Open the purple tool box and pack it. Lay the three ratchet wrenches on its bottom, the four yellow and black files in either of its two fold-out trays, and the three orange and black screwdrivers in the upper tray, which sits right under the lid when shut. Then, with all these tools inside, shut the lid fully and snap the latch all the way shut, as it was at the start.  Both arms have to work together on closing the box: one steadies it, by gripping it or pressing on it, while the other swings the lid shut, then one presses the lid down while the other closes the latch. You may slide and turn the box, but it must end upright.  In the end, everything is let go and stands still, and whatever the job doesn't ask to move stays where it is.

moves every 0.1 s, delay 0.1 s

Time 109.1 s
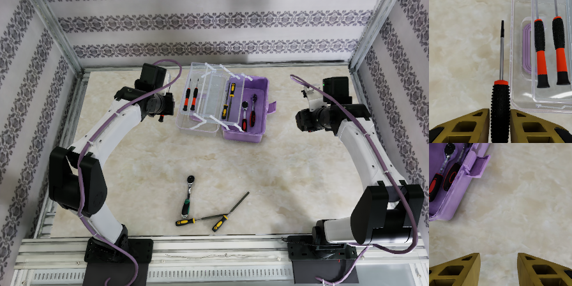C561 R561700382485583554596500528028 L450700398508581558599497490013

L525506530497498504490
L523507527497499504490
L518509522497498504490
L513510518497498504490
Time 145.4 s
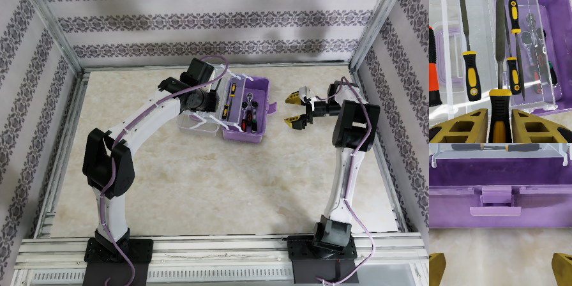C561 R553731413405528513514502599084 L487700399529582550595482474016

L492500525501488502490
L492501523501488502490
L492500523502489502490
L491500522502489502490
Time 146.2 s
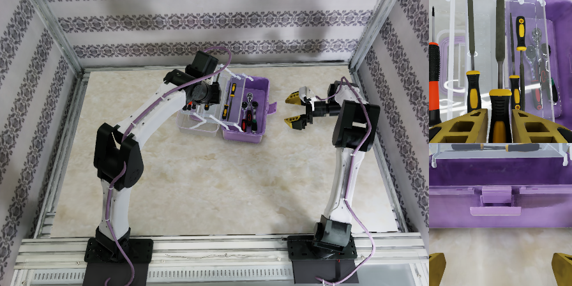C561 R553731413405528513514502599084 L488700405525582551597481482016

L490501515502492502490
L490501515502492502490
L490501515502492502490
L491501512502494502490
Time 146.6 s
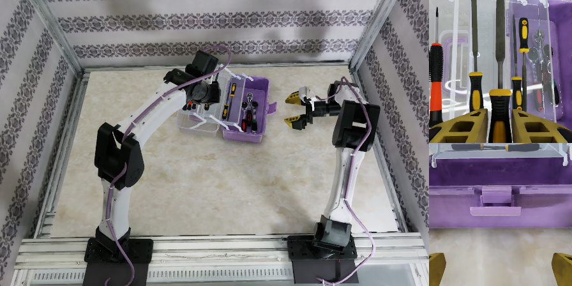C561 R553731413405528513514502599084 L487700406524582552597482485016

L494501507501496501490
L498499504
L501499502
hold
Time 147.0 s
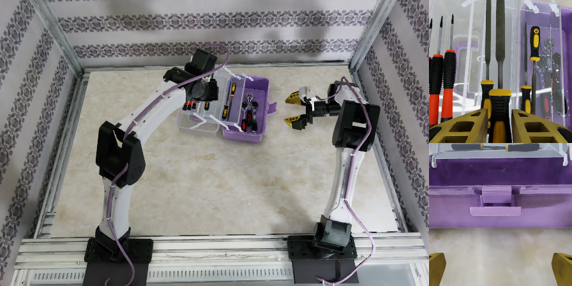C561 R553731413405528513514502599084 L485700409520582554598483489016

hold
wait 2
L505505502
L509510505500502500490
L509516504
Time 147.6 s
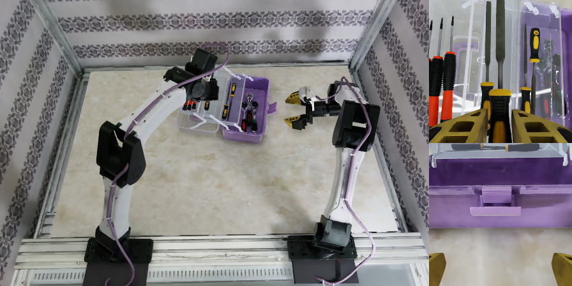C561 R553731413405528513514502599084 L485701409520582554598483489016

L509520502501504500490
L508519500502504499490
L508522499502503498490
L507518497502503498490
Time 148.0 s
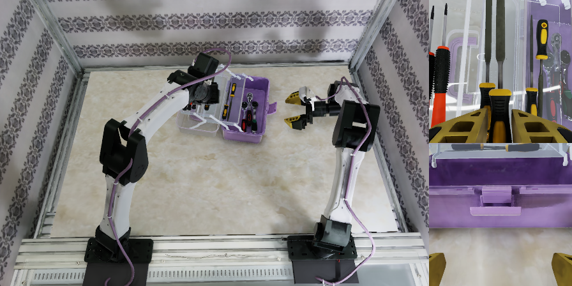C561 R553731413405528513514502599084 L485707410519583552598485490016

L507511497504503498490
L506501497504503497514
L504500494503503498509
L503496493501503499507
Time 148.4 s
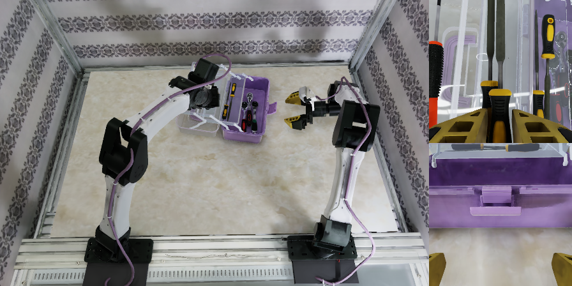C561 R553731413405528513514502599084 L486711411519582554598484489022

L503493493500503500500
L501478493
L499463493500502499500
L495457490502498493500
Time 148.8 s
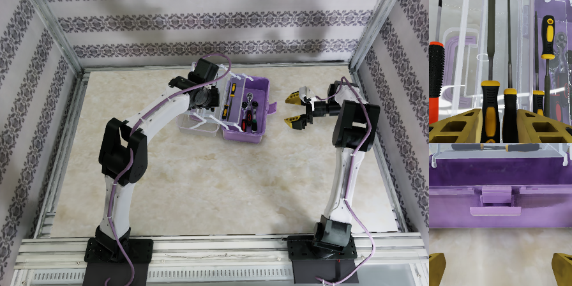C561 R553731413405528513514502599084 L485709410519582554598484490025

L491459485503494487500
L481477473503490482500
L476486469505487477500
L479488473509485474500
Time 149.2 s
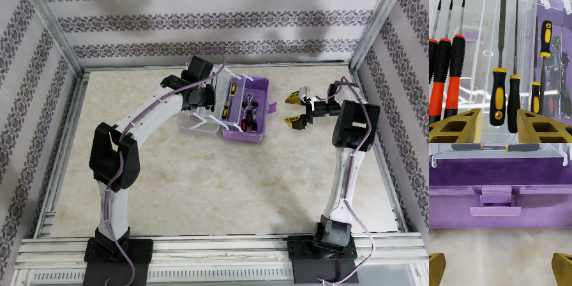C561 R553731413405528513514502599084 L480705405520581555598478497025

L487484482513484471500
L492479488515484469504
L492478488516484469500
L491477488516484469500
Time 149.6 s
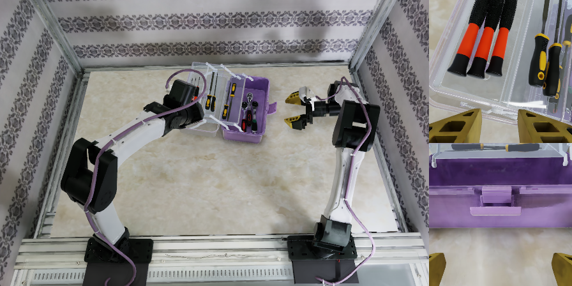C561 R553731413405528513514502599084 L471710394523576561591461514027

L490477487515484469500
L489477487515484469500
L487478487515483470500
L486481488516482470500
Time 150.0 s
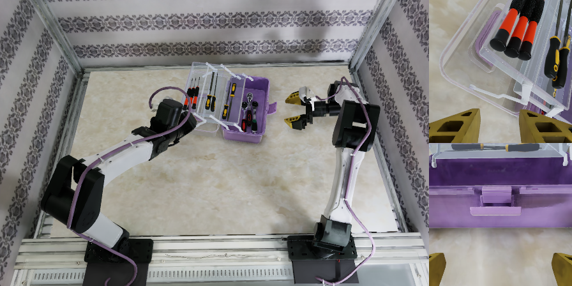C561 R553731413405528513514502599084 L466712386528564571574438527028

L485482489516481471500
L487486493516481471505
L489487495516481471505
L492492500517481471500
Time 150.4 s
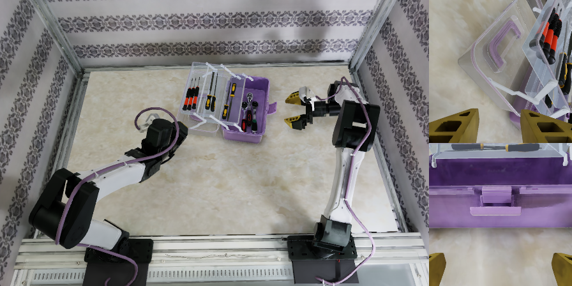C561 R553731413405528513514502599084 L460716381525555579556425535031

L495495502517482471500
L501502507516483473500
L503505509514485476500
L505499510514488478500
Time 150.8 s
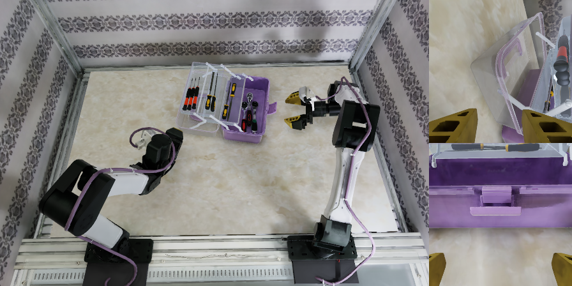C561 R553731413405528513514502599084 L457724381519545587533414538032

L505491509515490481500
L505488508514493484500
L505489505512495487500
L505489503510496489500
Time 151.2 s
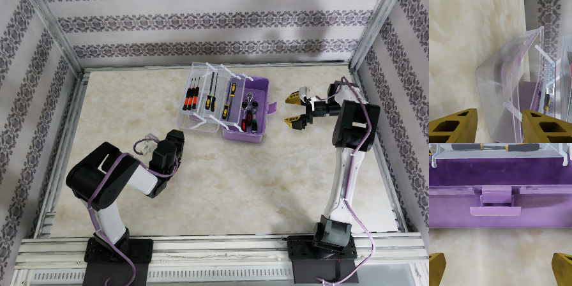C561 R553731413405528513514502599084 L457729385514538592518408535032

L505489502509497491500
L506489502508498492500
L506491503508498492500
L507491503508498493500
